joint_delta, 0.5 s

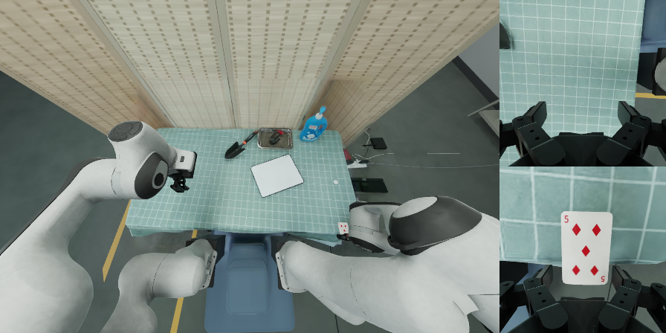R joints -37 13 -23 -163 49 173 -153, 100 -556 8, 0 1 -100, 0 -100 -1, 72. L joints -1 -40 1 -153 0 112 45, 332 249 317, -1 -1 -100, -100 0 1, 85. Camera 152 -25 891, 38 2 -92, 2 -100 -1

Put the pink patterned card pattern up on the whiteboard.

R467501528501497505500501
